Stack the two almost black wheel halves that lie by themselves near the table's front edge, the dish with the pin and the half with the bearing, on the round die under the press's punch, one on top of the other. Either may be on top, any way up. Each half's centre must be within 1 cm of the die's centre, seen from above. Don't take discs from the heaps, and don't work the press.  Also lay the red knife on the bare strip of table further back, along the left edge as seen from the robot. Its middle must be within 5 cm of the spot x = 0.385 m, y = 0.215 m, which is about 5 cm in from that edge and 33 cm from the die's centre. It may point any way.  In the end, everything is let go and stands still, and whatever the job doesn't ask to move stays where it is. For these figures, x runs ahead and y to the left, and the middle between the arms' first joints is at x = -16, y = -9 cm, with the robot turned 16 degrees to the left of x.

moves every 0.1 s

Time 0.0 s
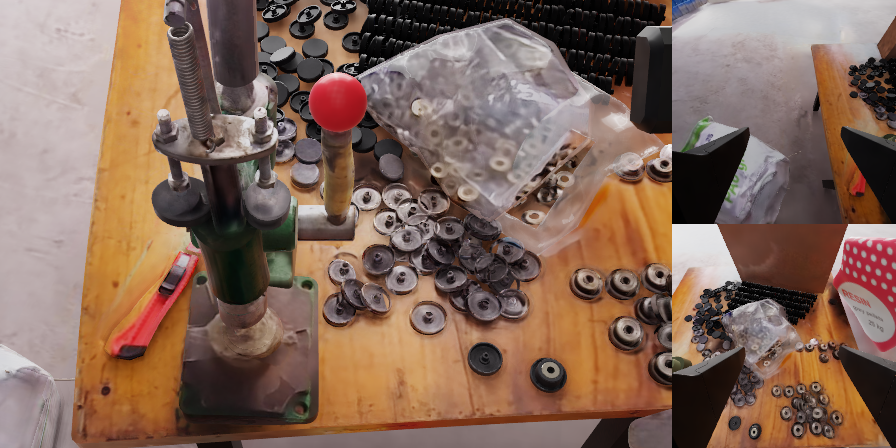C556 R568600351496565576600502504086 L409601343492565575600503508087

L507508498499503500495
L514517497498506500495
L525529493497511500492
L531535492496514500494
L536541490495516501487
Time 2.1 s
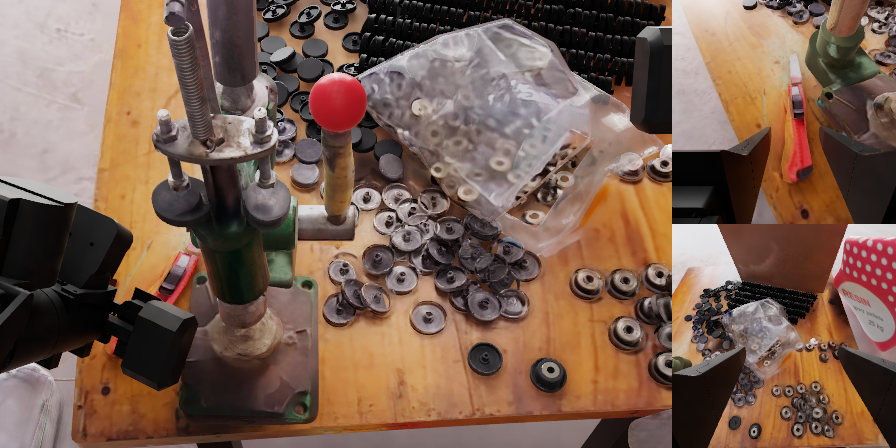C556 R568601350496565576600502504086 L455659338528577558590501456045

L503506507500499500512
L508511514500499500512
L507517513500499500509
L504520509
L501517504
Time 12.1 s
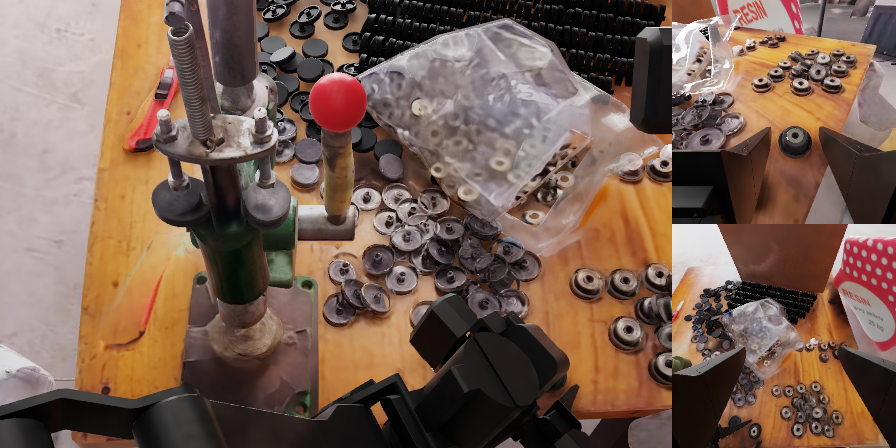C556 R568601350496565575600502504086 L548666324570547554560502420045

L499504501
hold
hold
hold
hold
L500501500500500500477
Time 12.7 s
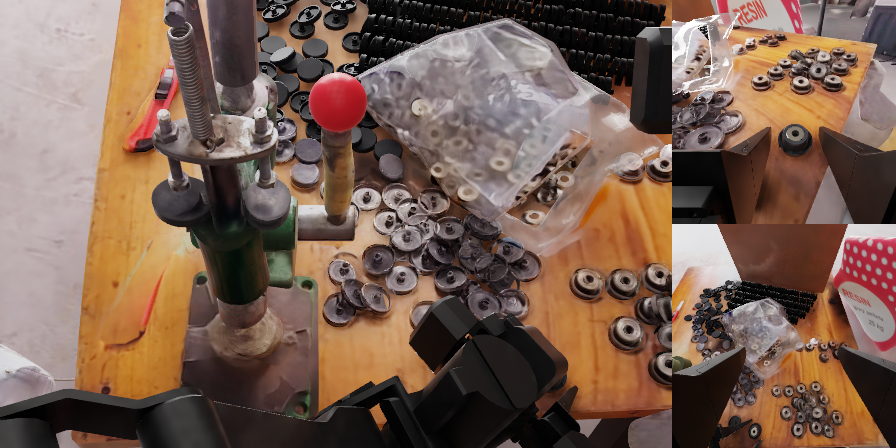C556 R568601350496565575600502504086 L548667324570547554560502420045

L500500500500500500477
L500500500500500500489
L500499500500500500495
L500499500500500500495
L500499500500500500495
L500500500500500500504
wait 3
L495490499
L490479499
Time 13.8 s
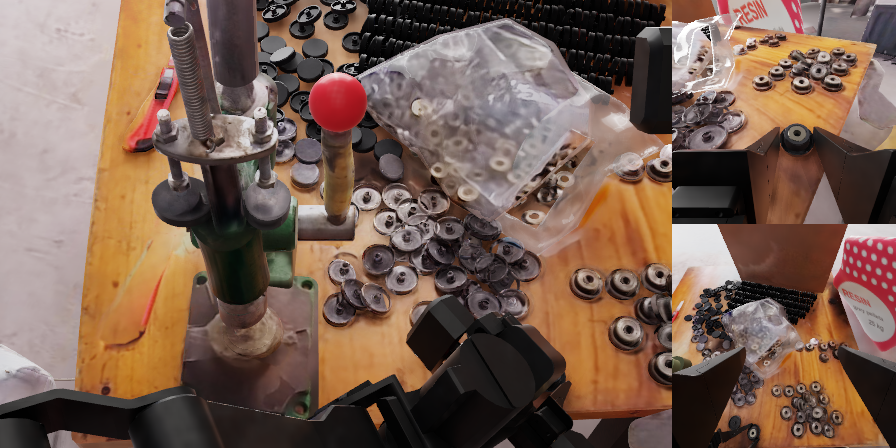C556 R568601350496565575600502504086 L547665324570547554560502420028

L473476497501498499500
L458478495502495498500
L446488493502491498500
L441494493503489497500
L439497494503489496500
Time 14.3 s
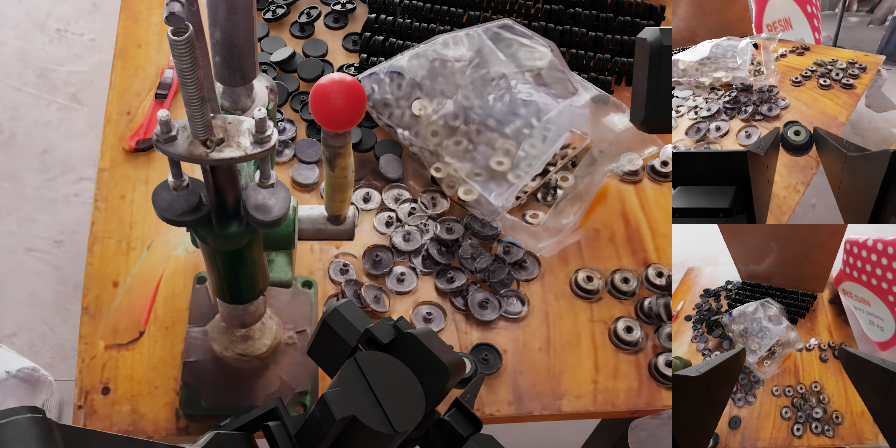C556 R568601350496565575600502504086 L524657321564542564569504428028

L439498495503489497500
L442498497502490498500
L443499500501491498500
L445499503501492499500
L446499505501493500500
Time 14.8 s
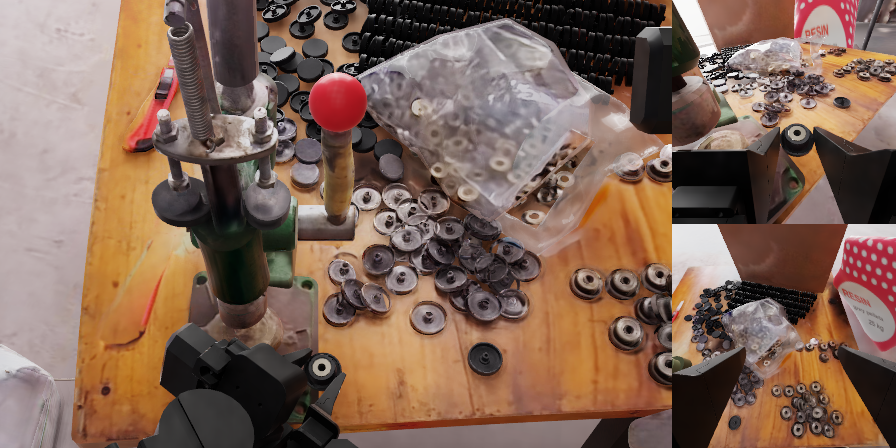C556 R568601350496565575600502504086 L495655320554538575580503441028

L449499506500493500500
L450500506500494500500
L462500504500496499500
L472500503500497500500
L487499501
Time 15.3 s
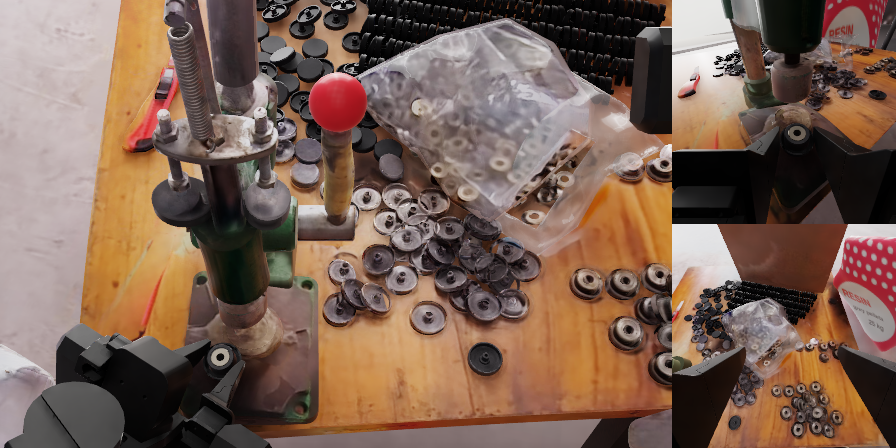C556 R568601350496565575600502504086 L476654322548538579585503447028

L496500500
hold
hold
hold
hold
L505500506
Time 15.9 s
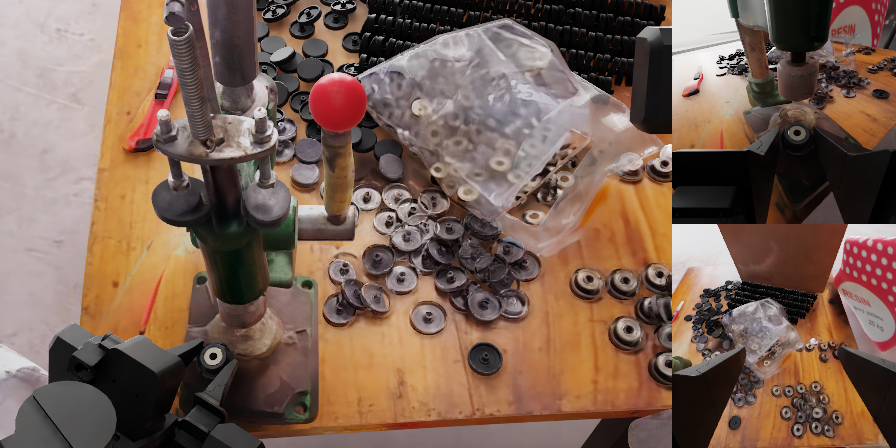C556 R568601350496565576600502504086 L475655322548538579585503448028

L508501512
L511499516501499499500
L511499516
L510500512
L507501510
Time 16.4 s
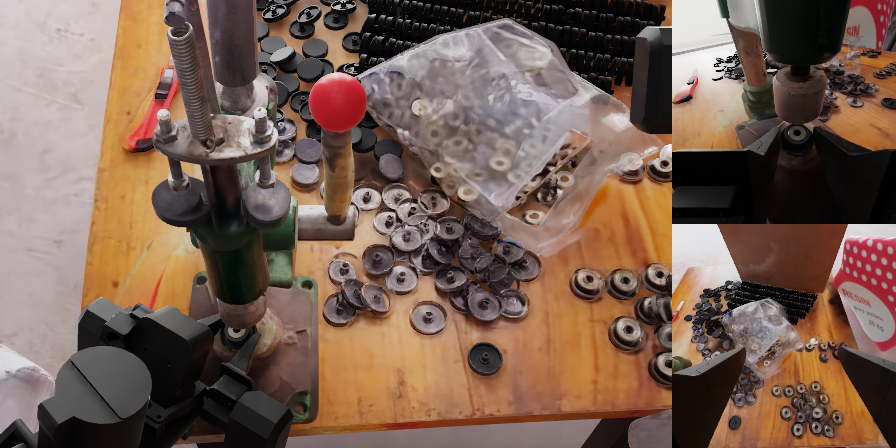C556 R568601350496565576600502504086 L480655329547537580586503449028

L505503508
L505502507
L504502504
L503502502
L501503501
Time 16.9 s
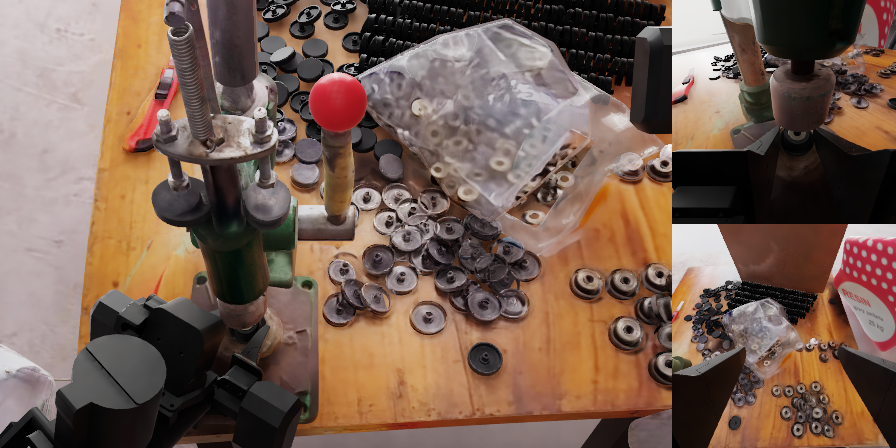C556 R568601350496565576600502504086 L481656331547537580586503449028

L501501501
hold
hold
hold
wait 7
L500499500500500499517
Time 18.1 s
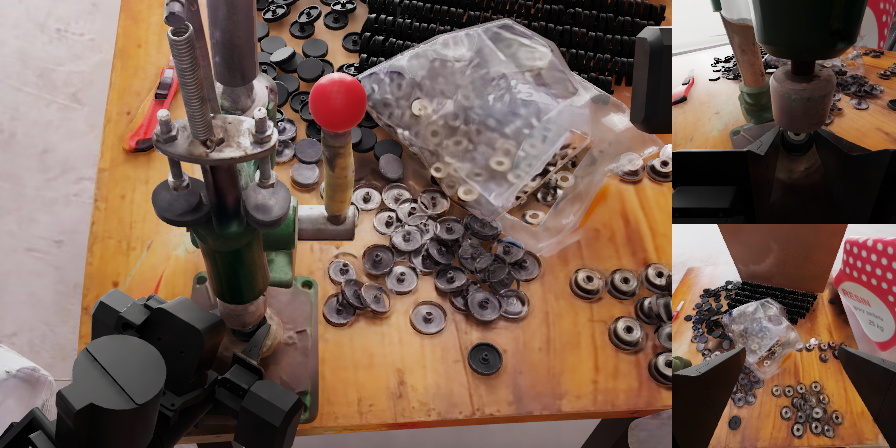C556 R568601350496565576600502504086 L481657331547537580586502448031

L500499500499500499517
L500499500500500500511
L501498500
L500498500
L501498500
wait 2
L494497490
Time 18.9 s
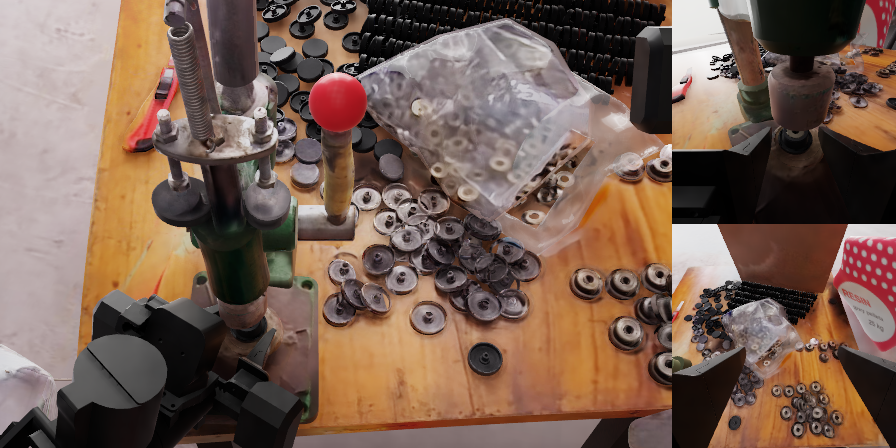C556 R568601350496565576600502504086 L481657331547538580585502448044

L487495481
L495495471499502500500
L506493468498504501500
L533495476497507502500
L554498487497509503500
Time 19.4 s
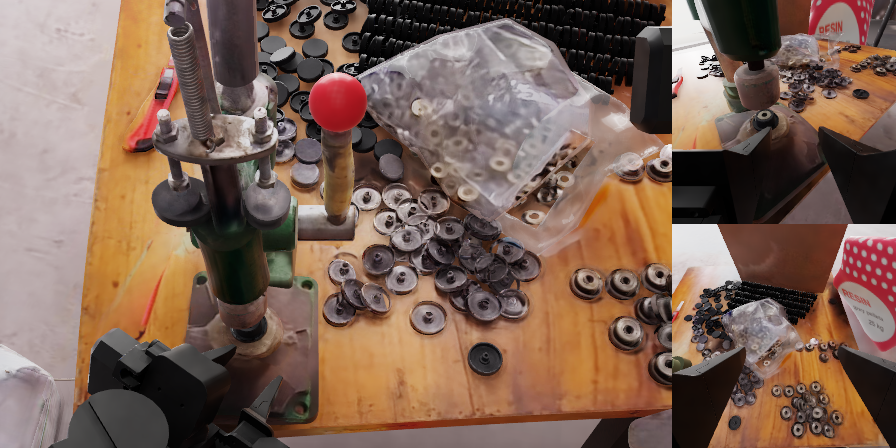C556 R568601350496565576600502504086 L487654319552540575581503442044

L565497493497510502507
L565499494497510502507
L563503500497508502505
L561507505498507501500
L555511513499504501500
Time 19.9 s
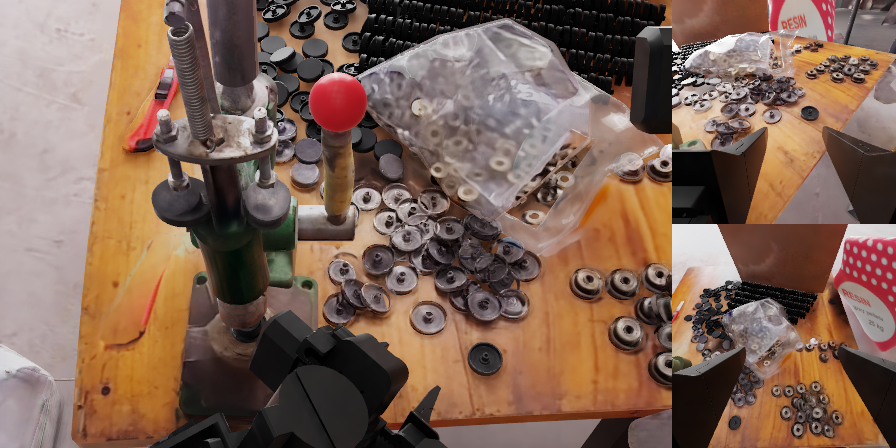C556 R568601350496565576600502504086 L515655319560545566573503432051

L551515517
L538512517
L527510513
L513505507
L505502502
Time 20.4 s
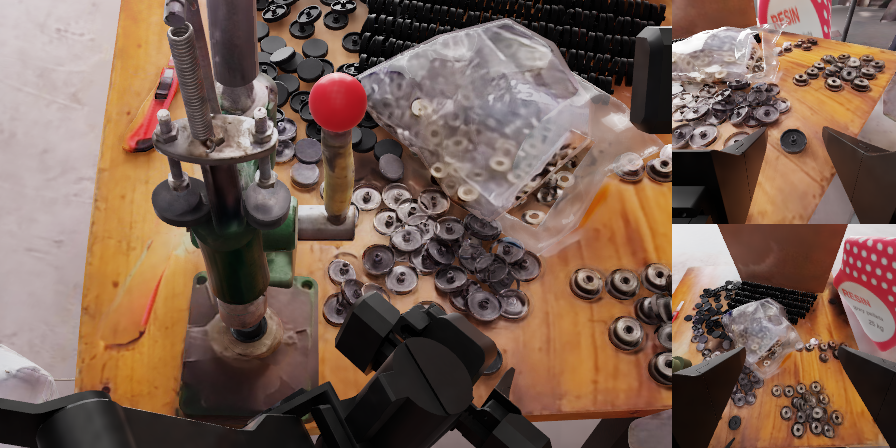C556 R568601350496565576600502504086 L532661325561546565572503430051

hold
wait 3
L503507503500501500495
L507511507500502500495
L506512507
L505510503
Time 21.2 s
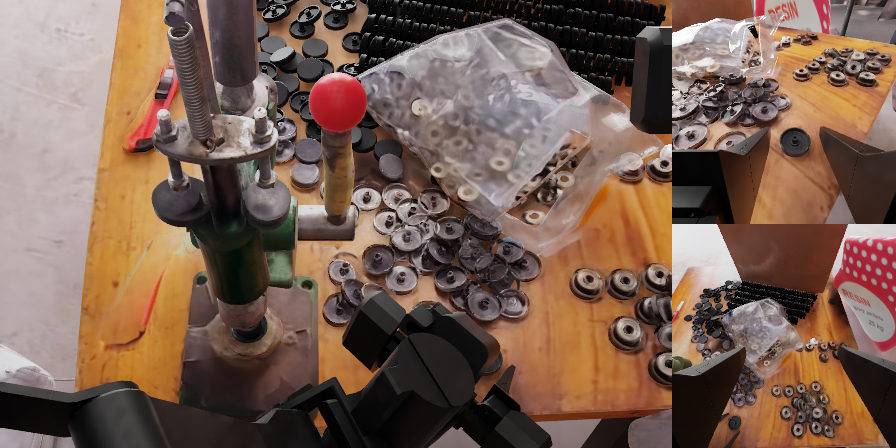C556 R568601350496565576600502504086 L534665327562546563571502429046

L502508501
L501507501
L500504500
hold
hold
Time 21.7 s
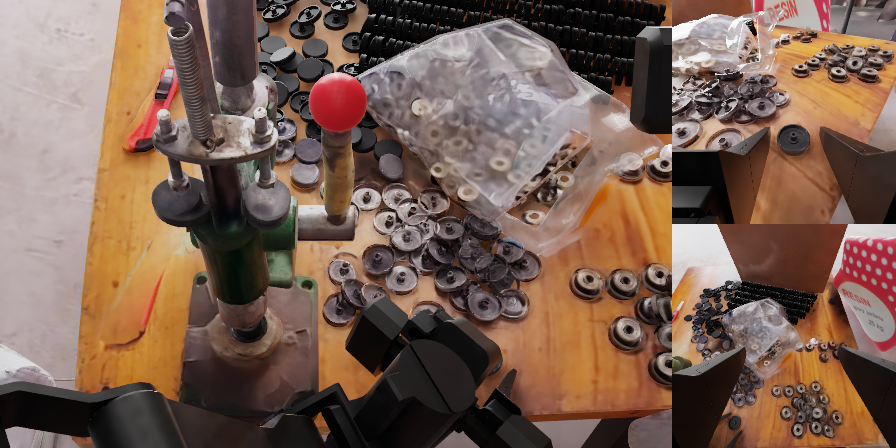C556 R568601350496565576600502504086 L535667327562546564571502429046

hold
L499501500500500500476
L500502500500500500476
L499502501500499500489
L500499500
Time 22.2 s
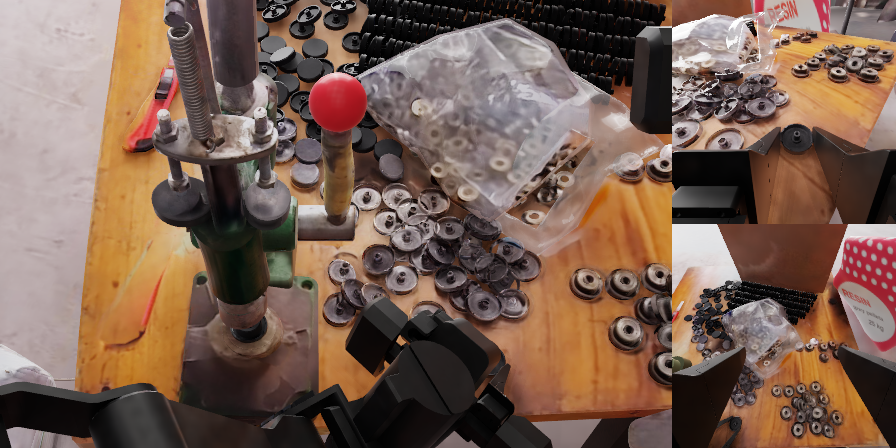C556 R568601350496565576600502504086 L535667327562545564571502429027

hold
L500501500499500500495
L500501499499501500505
hold
hold
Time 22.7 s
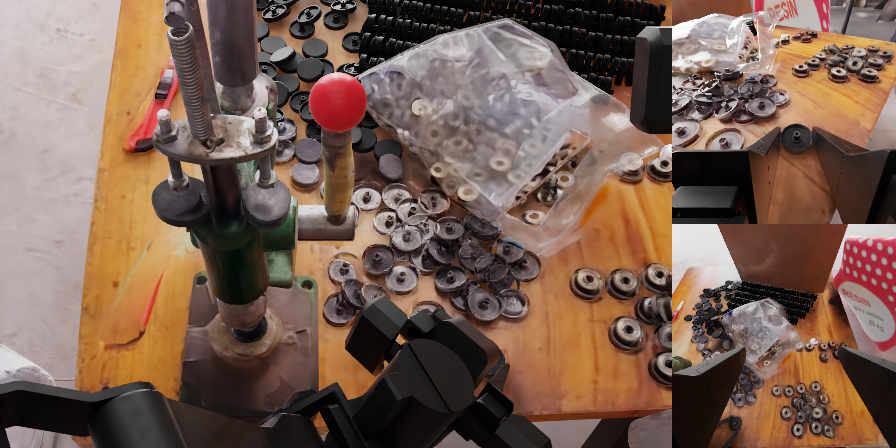C556 R568601350496565576600502504086 L535667328563546563571502429027

hold
hold
L497488499
L493477497
L478471488502498499500
L464468481504497497500
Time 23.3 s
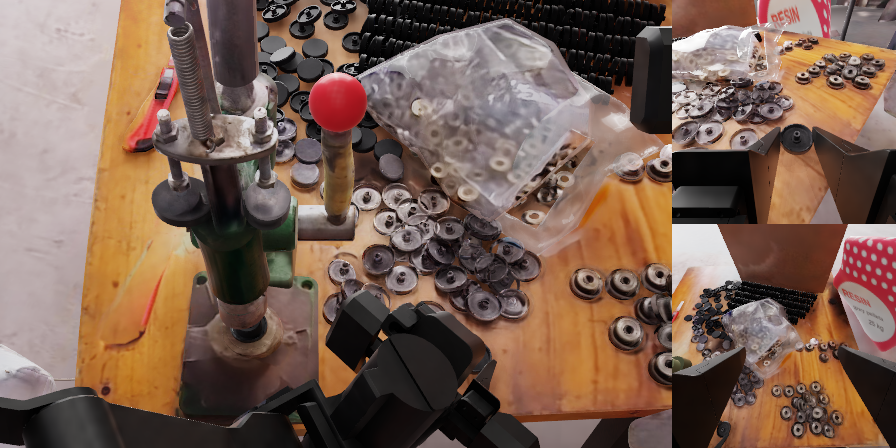C556 R568601350496565576600502504086 L528659324561545565572503430027

L451476480504495496500
L446482481504495496500
L443488489504494497500
L443492496503493498500
L444494503501492498500
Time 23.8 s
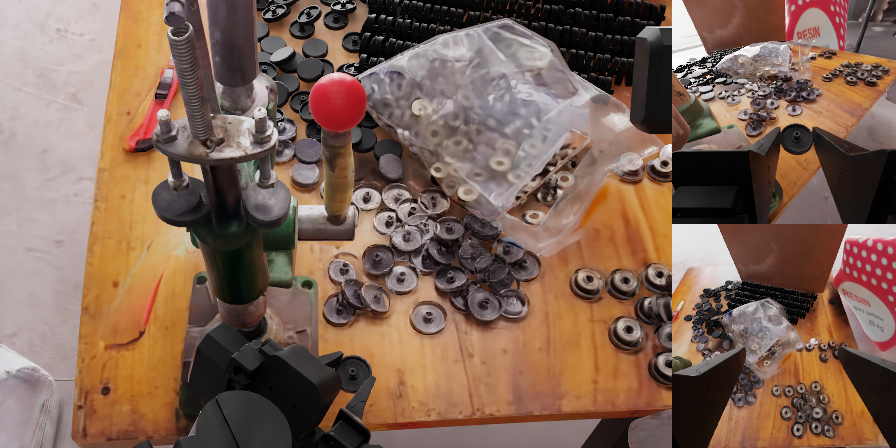C556 R568601350496565576600502504086 L504653318557539572578503437027

L446496505500493499500
L448497506500494499500
L449498507501494499500
L460497506501495499500
L470498504501496500500
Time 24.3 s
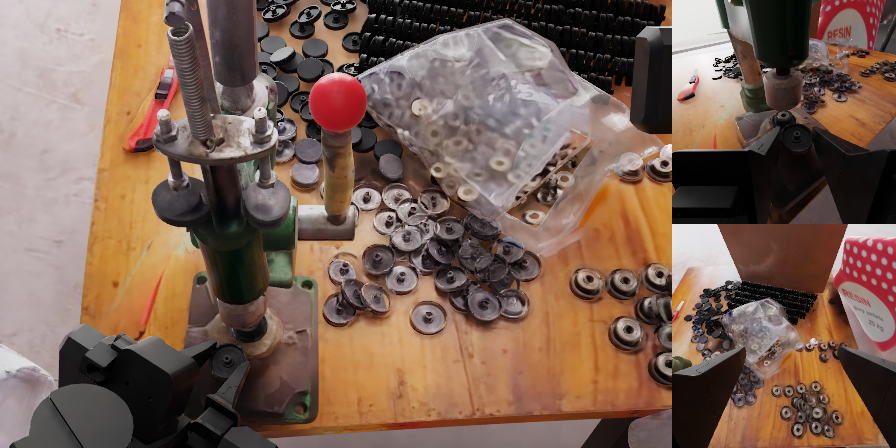C556 R568601350496565576600502504086 L477652320548538579585502447027

L486497501
L496498501
L502497500
L501497501
L501498500
L501498501
L501498501
hold
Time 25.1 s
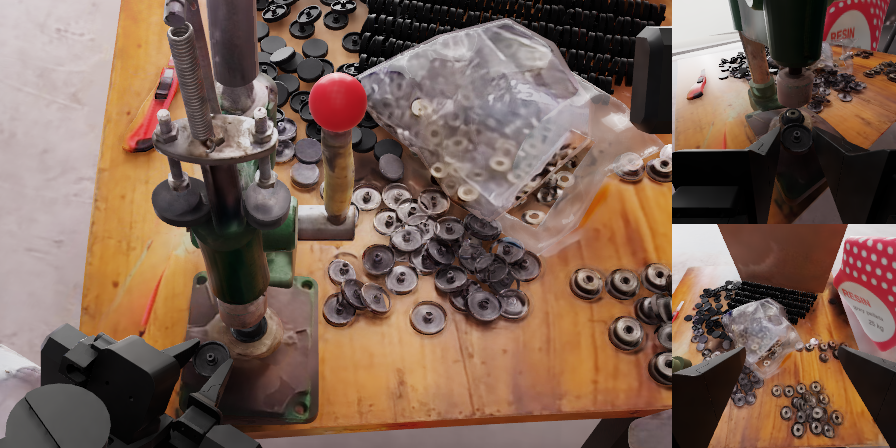C556 R568601350496565576600502504086 L475651321547538580585503448027

hold
hold
L504501507
L509502514
L511501519
L512502518
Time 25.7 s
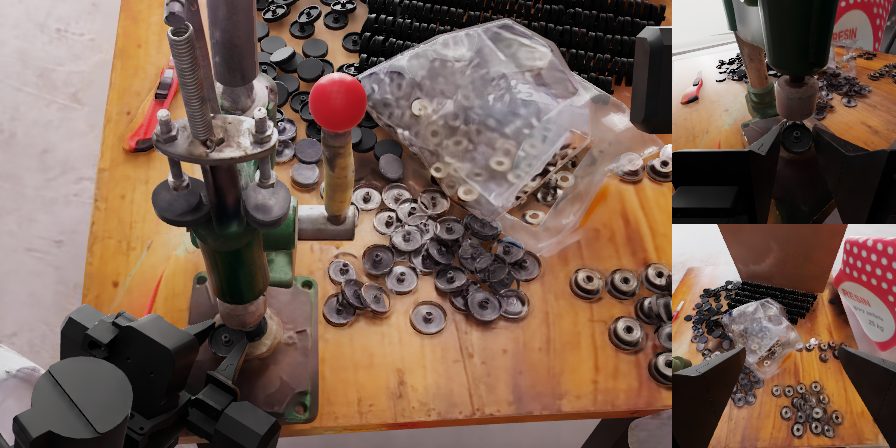C556 R568601350496565576600502504086 L478652326547538580586503448027

L509502515
L507503511
L506503508
L504503507
L502503504
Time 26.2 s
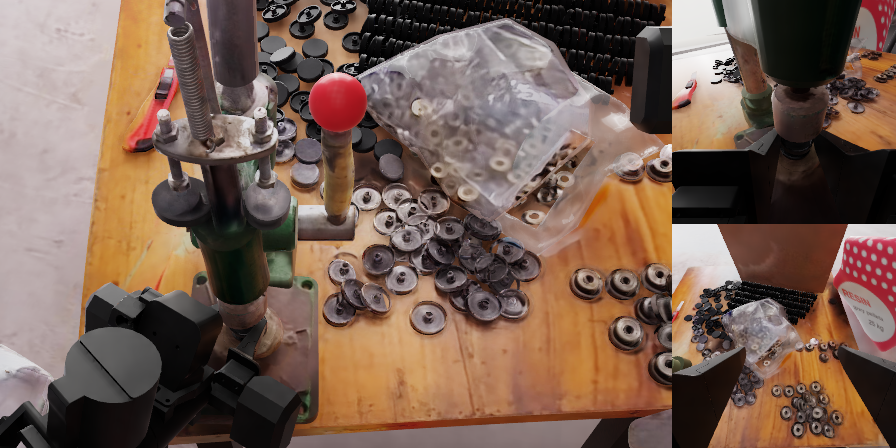C556 R568601350496565576600502504086 L481653331547538580586503448027

L501503501
L500502500
hold
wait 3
L500502499
hold
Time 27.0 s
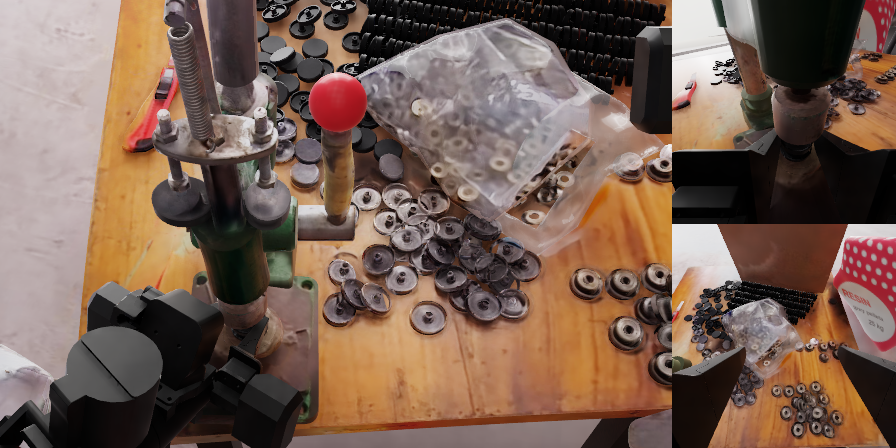C556 R568601350496565576600502504086 L481653331547537580586502449027

L500501500499500499518
L500500500499500499518
L499501500499500500511
hold
hold
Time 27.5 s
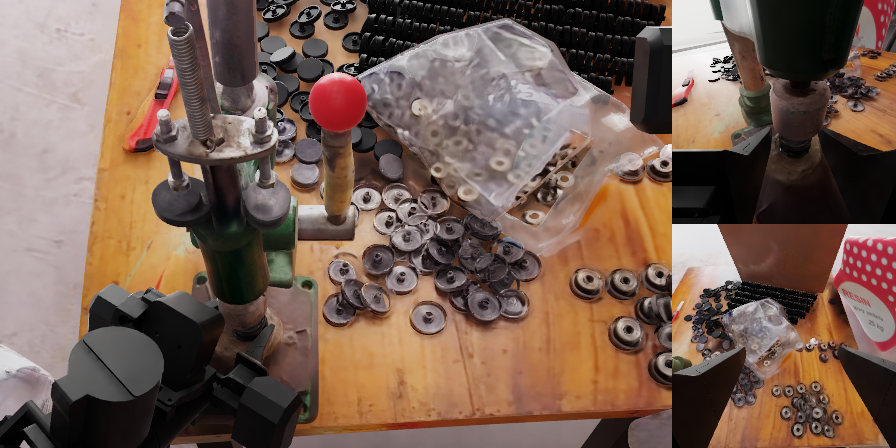C556 R568601350496565576600502504086 L481654331548538579585502448044

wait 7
L495499491
L489496483
L484496476
L482495473
L485496475
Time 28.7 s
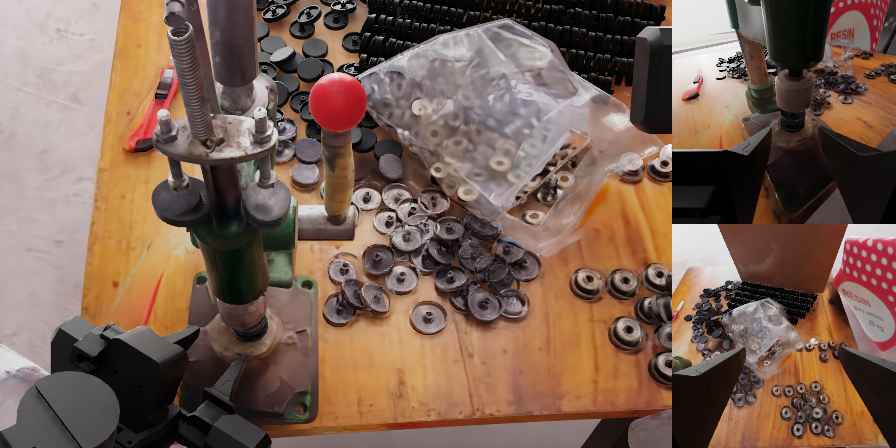C556 R568601350496565576600502504086 L475651321548538579585502448044

L487497480
L493497490
L497500496
hold
hold
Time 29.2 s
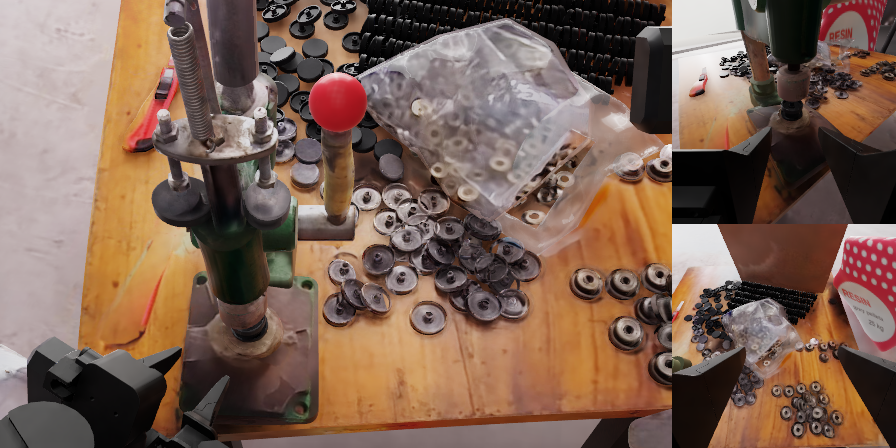C556 R568601350496565576600502504086 L473651317548538579585502448044

hold
hold
hold
hold
hold
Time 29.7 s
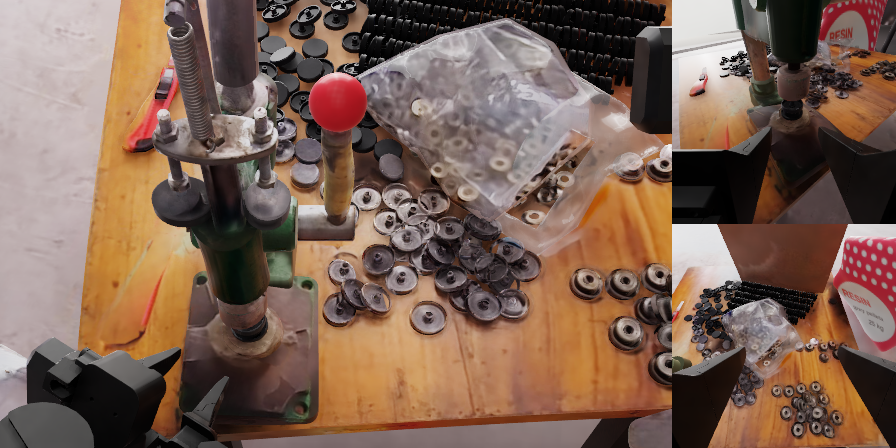C556 R568601350496565576600502504086 L473651317548538579585502448044

hold
hold
hold
hold
hold
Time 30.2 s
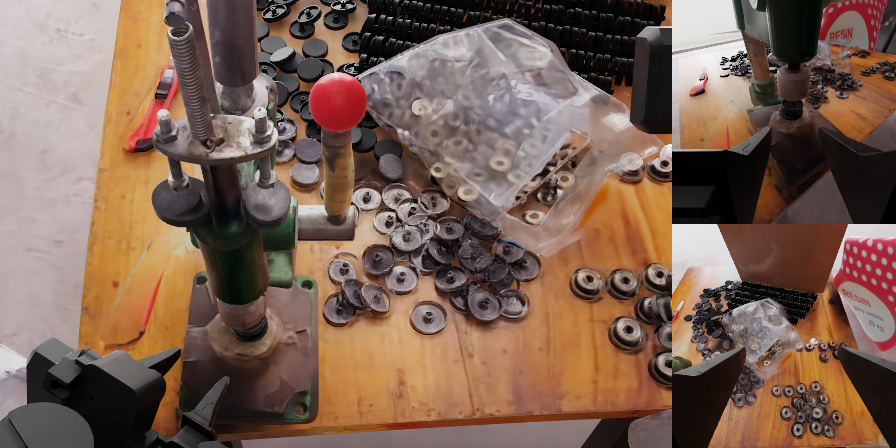C556 R568601350496565576600502504086 L473651317548538579585502448044

done
